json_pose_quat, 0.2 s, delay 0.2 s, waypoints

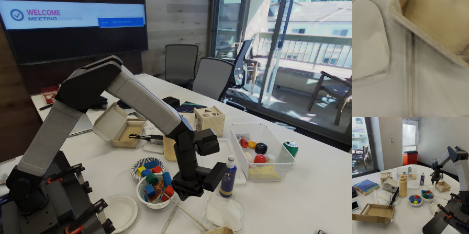R 363 -198 118, 6 -24 -97, -97 -23 0, 28. Camera 55 -509 633, 58 67 -46, 75 -66 -1
{"arm": {"position": [0.363, -0.198, 0.118], "rotation": [0.077, 0.777, -0.616, 0.101], "gripper": 0.028}}

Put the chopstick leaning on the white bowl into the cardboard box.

{"arm": {"position": [0.379, -0.219, 0.091], "rotation": [0.077, 0.781, -0.612, 0.100]}}
